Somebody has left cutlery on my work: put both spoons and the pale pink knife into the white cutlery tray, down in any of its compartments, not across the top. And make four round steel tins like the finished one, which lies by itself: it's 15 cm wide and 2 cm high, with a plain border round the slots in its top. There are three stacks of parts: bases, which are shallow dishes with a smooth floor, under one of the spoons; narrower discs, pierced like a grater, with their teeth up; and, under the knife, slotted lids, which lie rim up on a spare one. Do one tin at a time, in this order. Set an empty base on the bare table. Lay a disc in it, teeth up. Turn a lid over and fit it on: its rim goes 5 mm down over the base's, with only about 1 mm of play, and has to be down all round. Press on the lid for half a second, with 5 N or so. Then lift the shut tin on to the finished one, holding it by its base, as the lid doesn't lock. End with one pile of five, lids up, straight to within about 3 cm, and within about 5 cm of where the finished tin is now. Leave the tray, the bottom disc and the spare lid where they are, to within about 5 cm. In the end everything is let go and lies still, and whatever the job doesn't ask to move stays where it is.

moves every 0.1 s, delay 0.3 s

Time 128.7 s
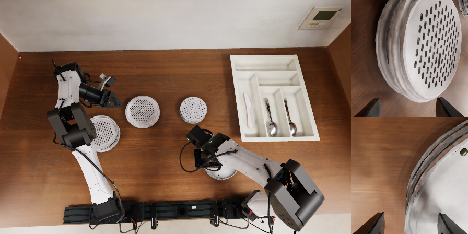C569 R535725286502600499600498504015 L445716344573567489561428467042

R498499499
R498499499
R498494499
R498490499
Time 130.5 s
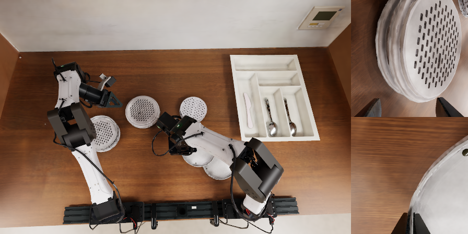C569 R508722298502600496600499506004 L445716344573567489561428467042

R465498515502502501497
R466500513503502501497
R469500511
R470500511
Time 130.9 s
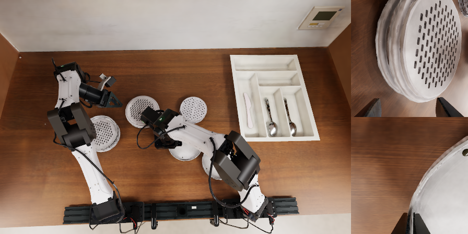C569 R495723304501600497600499505004 L445716344573567489561428467042

R477504509
R482506507
R485507505
R488503503
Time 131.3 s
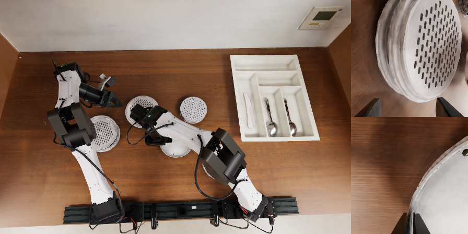C569 R487725307501600497600499505004 L445716344573567489561428467042

R490502502
R491502502
R492504502
R492506502
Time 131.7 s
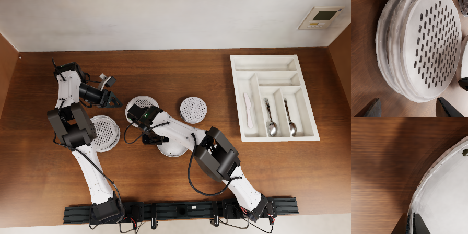C569 R486728308502600496600498505004 L445716344573567489561428467042

R494505501
R495504500
R496504500
R496504499
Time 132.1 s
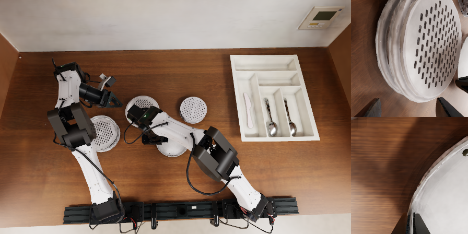C569 R485730308501600497600499504004 L445716344573567489561428467042

R497504498
R498503498
R498503498
R498503498
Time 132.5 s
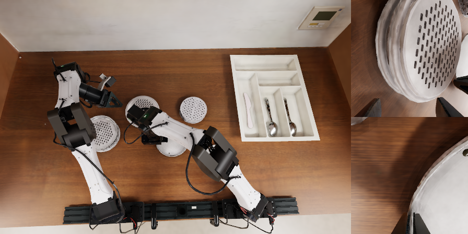C569 R484730309500600497600500504004 L445716344573567489561428467042

R498503498
R499503498
hold
hold
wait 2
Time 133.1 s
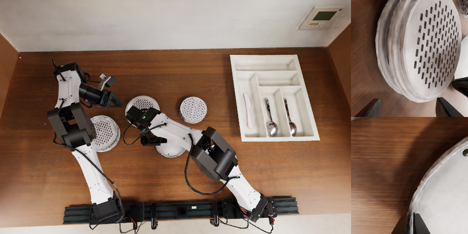C569 R483731308500600497600500504004 L445716344573567489561428467042

R501499501500500499521
R500498501500500499521
R500495501500500500514 L504498500500500501500
R498490502 L509496500499499502500
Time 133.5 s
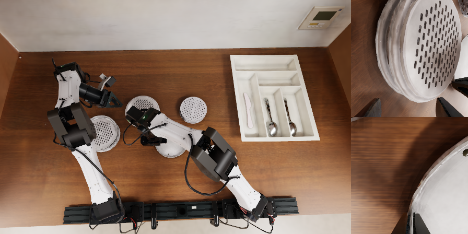C569 R483731308501600498600499503010 L445716344573567489561428467042

R503481505500500502500 L523492500497498506500
R507473509499500503500 L537488500496497509500
R518468520497500507518 L552480500495496512500
R527464530496500512518 L557474501495494515500
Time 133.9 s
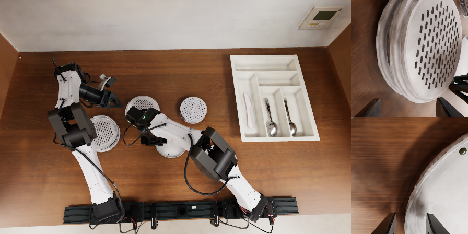C569 R485732307503600497600497504023 L447718344573567489562428470042

R539461539496500517508 L558477500494490515500
R547464538495498518500 L557482499494488516500
R547468534495496520500 L557486497493485515500
R546470533496495521500 L559487498494483514500
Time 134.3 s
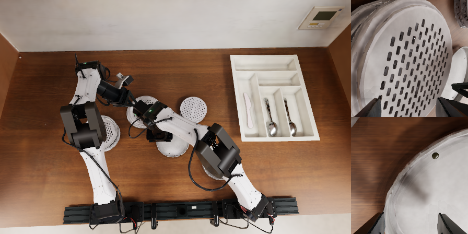C569 R494728314500600491600500500041 L467715345565575486570434474042

R547469534499494523500 L555487498496482512500
R548467536502494525500 L551487499497481511500
R545467534504494525500 L543487499498482509500
R540468531506494524500 L539487501500482507500
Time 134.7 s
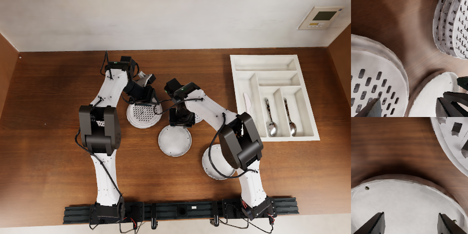C569 R513723326484598485599515496041 L489714345557581488580442485042

R532470526508494521500 L533488501501484505500
R528469525510494520500 L529488501501485504500
R524470524511495518500 L519492501502488503500
R522470525511496517500 L512496502502491503500
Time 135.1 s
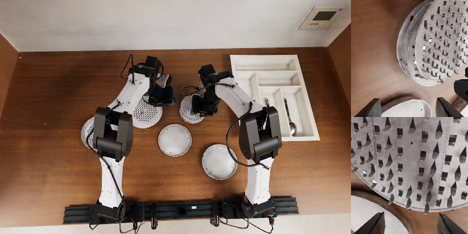C569 R530720337466593486594533494041 L506714345553584493584447497042

R515476521511496514500 L503498502503493503500
R509484518510497512500 L499498503504496502500
R503491510507497509500 L497497501503497502500
R500495507505497507500 L498493501504499502500
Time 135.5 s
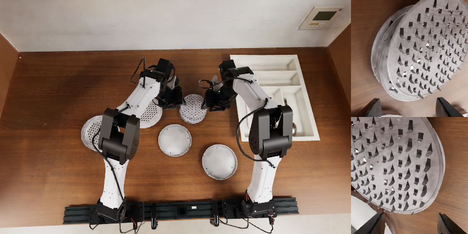C569 R539717343456589491590544497041 L512716345552585497585448505042

R499496502503498506500 L498492502504499502500
R500496501501498505500 L498492502505499502500
R501496500501499505500 L498492502505499502500
R501495500501499505500 L498492502505500502500
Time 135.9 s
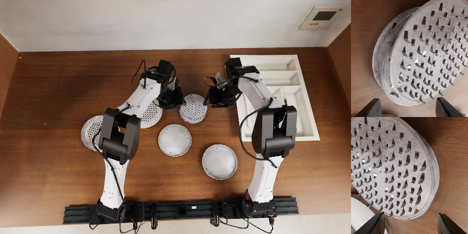C569 R540717345453588495588548501041 L512717345552585497585448507042

R501495500501499505500 L499489502504500501500
R501495500501499505500 L500489503504500500500
R501495500501499504500 L500492502
R500496500 L500498500
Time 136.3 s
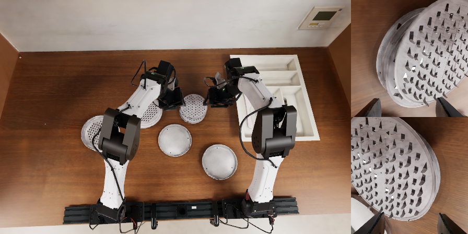C569 R539717345452587495587549502041 L511717345551586498586450507042

R499497500 L500502499
R499498499 L500502499
hold
hold
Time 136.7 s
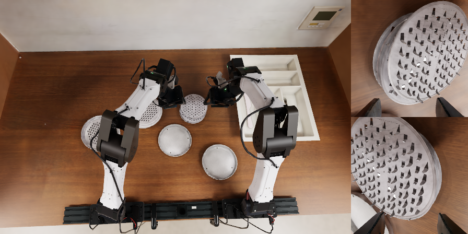C569 R540716346449586495586552503041 L511715345551586501586449506042

R501498501
R501497501
R500497501
R500498501
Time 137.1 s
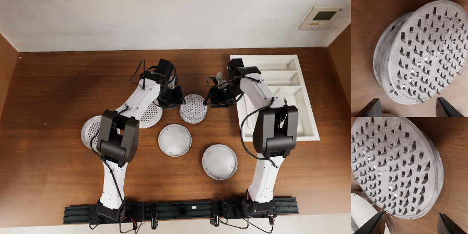C569 R540716345448585495585552503041 L511715345551586501586449506042

R500498501
R500498501
R500498501
R500498501
R500498501
R500498501
R500498501
R500498501
R500498501
R500500503 L501504502
R500503505 L501507503
R500508508 L502512505
R499512510 L502516506
R499515511 L502520506
R499517509 L501519505
R499519506 L502517505
R498519505 L503514506
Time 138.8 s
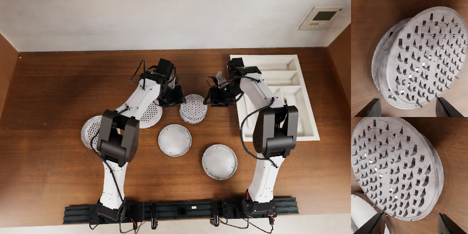C569 R539716347448585497585552504041 L512716347551586502586449505042

R498519506 L503514506
R498520505 L503515506
R497520503 L503515505
R497519503 L504514504
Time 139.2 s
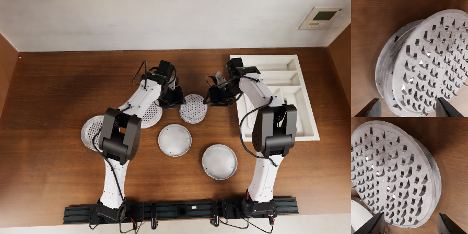C569 R539718348448585497585552504041 L512719347551586502586449505042

R497517502 L503510504
R498517500497501499500 L503509503
R498516500496501499500 L502509502
R499516499496501499500 L502509502
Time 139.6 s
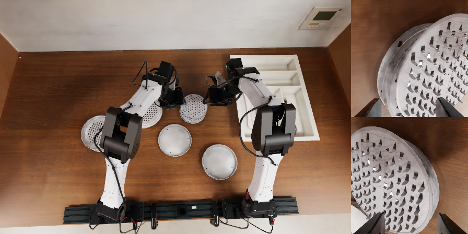C569 R539719349448585497585552504041 L512721348551586502586449505042

R499516499496500499500 L502509502
R499516499496500499500 L502509502
R499513500 L503507503
R500506501 L502502503
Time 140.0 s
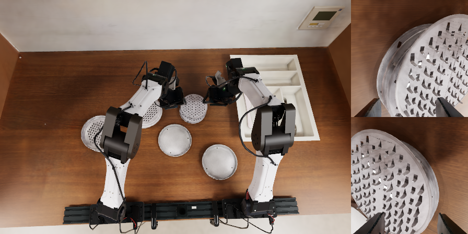C569 R539720349448585497585552504041 L512721348551586501586449505042

R499500502 L502499502
R499498502 L501498502
hold
hold
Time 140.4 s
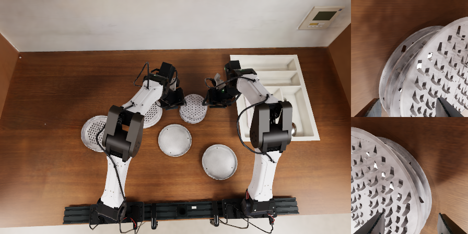C569 R539723349449586495586551502041 L513724348551586500586449506042

hold
hold
hold
hold
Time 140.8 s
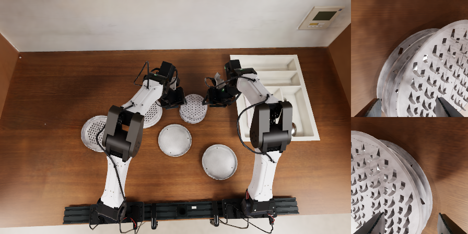C569 R539723349449586495586551502041 L513723349551586501586449506042

hold
R498501500
R497500500 L501500499
R494500499 L503500499
R491500499 L505500500
R490500499 L506499500
R490500500 L506499500
R492500501 L504499501
R492500501 L504499501
R492499502 L505499501
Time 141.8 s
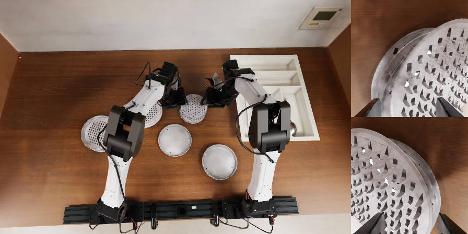C569 R537723348449586494586551502041 L515723348551586500586449505042

R493499501 L503499500
R493498501 L503499500
R492498501 L504499499
R492498501 L504499499
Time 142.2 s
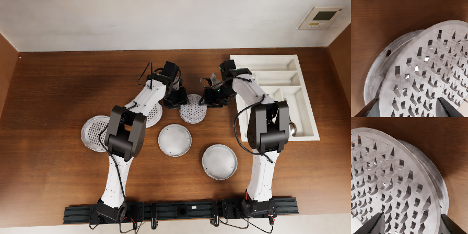C569 R535723348450586494586550501041 L516723349551586501586449506042

R493497501 L504499498
R493497501 L504498498
R493497501 L504498498
R493497501 L504498498
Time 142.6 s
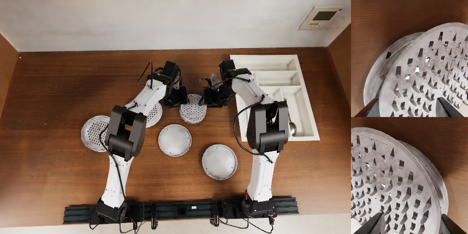C569 R535724348451587494587550501041 L516723349551586501586449506042

R494497500 L505498498
R495497500 L505499497
R495497500 L505499498
R495497500 L505498497
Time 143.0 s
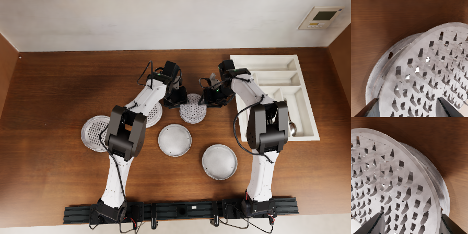C569 R535724349450587495587550501041 L516723349550587501587450507042

R496497500 L505498498
R496497500 L504498498
R496497500 L504498498
R496497500 L504498498
R496498500 L504499498
R496498500 L504498498
R496496500 L504497498
R496495500 L504496498
R496490500 L504491498
R496485500 L504486499
R497479499 L504479499
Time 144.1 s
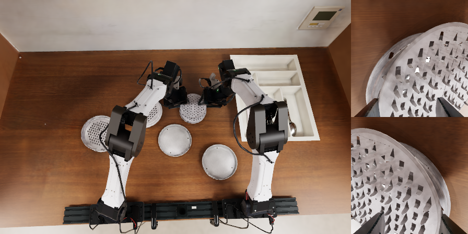C569 R535723349450587495587550501041 L516723349549587501587451507042

R497474499 L504473500
R493472493 L501470495502501498500
R489470489 L497467492503501497500
R484472480 L492468484504500497500
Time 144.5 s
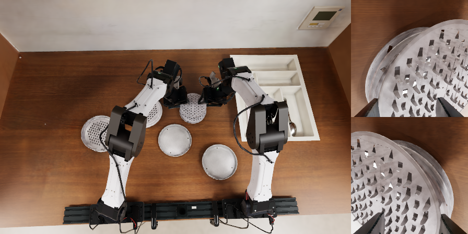C569 R534720349450587494587550501041 L516721348548588498587452508042

R480476471 L487468476504500496500
R476483464 L483475470504501496500
R475489462 L481481468503501496500
R475493460 L482485467503502496500
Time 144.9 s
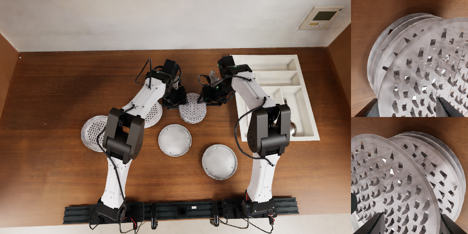C569 R531715345451587495587549502041 L513716344547588499588453508043

R476494460 L482486467503502496500
R477495462499501502500 L484487469504503496500
R478495464499501502500 L485488471504503495500
R478498463498501503500 L484490470505503495500
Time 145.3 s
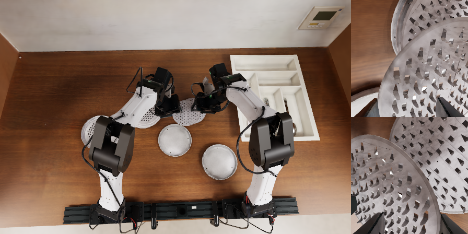C569 R524714335451587496587549503041 L506716333547588498588454510043

R478500463498502503500 L485492470504503495500
R484498472498502503500 L491491478504503495500
R487499476498502502500 L494492482504503494500
R488500478499501503500 L494494484505503493500
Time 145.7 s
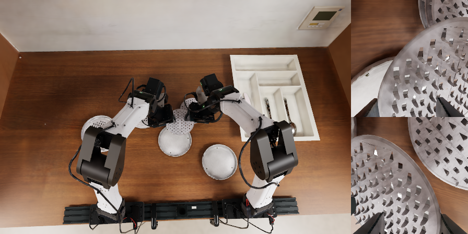C569 R517716325451587496587549504041 L499717323546589499589455510043

R487501477 L493495483504503494500
R490499481 L496493487504503493500
R492499485 L499493490504502493500
R493499487 L500493492504502493500
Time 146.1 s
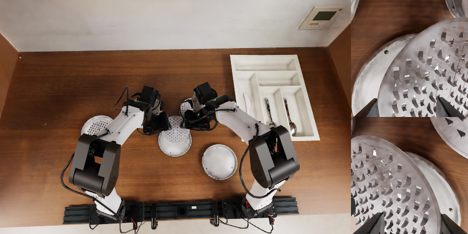C569 R513718319451587495587549503041 L495719317545589498589455510043

R493499488 L500493492504502493500
R494498489 L501492493504502493500
R494497490 L501491494504502493500
R495498491 L502492495504502493500
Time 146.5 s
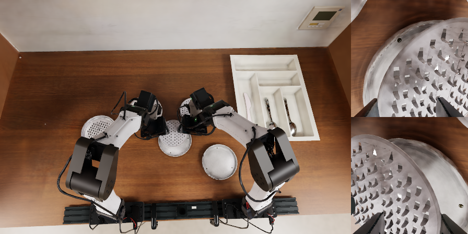C569 R512720316452587495587549502041 L493721314545589498589455509043

R495498491 L502492495504502493500
R496497493 L503491496504502493500
R497494494 L504489498504502493500
R497493496 L504487499504502493500
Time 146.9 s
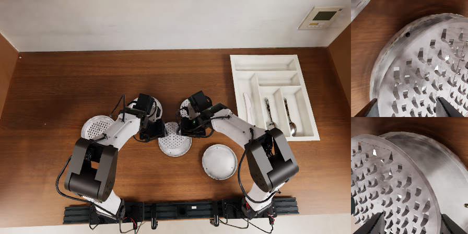C569 R511722314452587495587549501041 L492723312545589498589455509043

R497493496 L504487499504502493500
R497493496 L504487499504502493500
R498493496 L504487499504501493500
R498493496 L504487499504501493500
R497493496 L504487499503501493500
R498493496 L504487499503501493500
R498493496 L504487499503501493500
R499494495 L505488499503501493500
R500496495 L506489499503501493500
R502499493 L509492498503501493500
R504501492 L511494497503501493500
R504499493 L511495494502501493500
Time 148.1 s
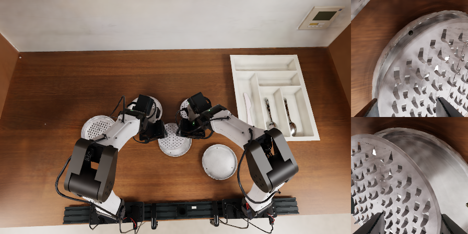C569 R510723313452587495587548501041 L492723312545589499589455508043

R505499495 L510496492501501494500
R505499496 L510496493501501494500
R506500496 L511496494500501494500
R507499496 L512495494500501494500
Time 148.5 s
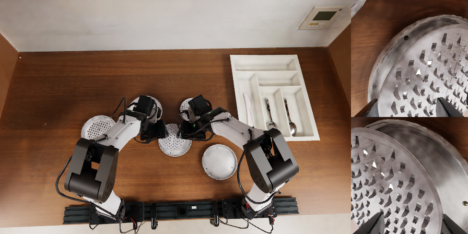C569 R511725311452587494587549501041 L493724313546589501589454507043

R507500497 L512495495500501493500
R507501496 L512496495500501493500
R506500497 L511496495500502493500
R506499497 L511495494500502493500
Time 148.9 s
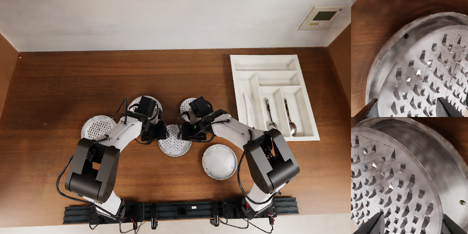C569 R512726311451587495587549501041 L494725312545589501589455507043

R506499497 L510495495500502493500
R505498497 L510495495500502493500
R505498497 L510495495500502493500
R505498497 L510495495500502493500
